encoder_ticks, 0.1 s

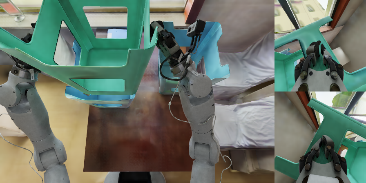R joints 6 -76 57 -60 43 20 14, 668 -66 783, 71 58 39, 42 9 -90, 0. L joints 7 -64 -85 -66 -32 25 -26, 668 303 777, 82 -39 42, -41 12 90, 0. Camera 303 -13 1205, 31 0 -95, 0 -100 0
2117,1181,2699,1361,2535,2274,2205,0,2127,1317,1083,1301,1690,2330,1755,0

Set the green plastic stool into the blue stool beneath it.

2123,1132,2681,1384,2526,2258,2189,0,2109,1309,1074,1345,1712,2309,1712,0
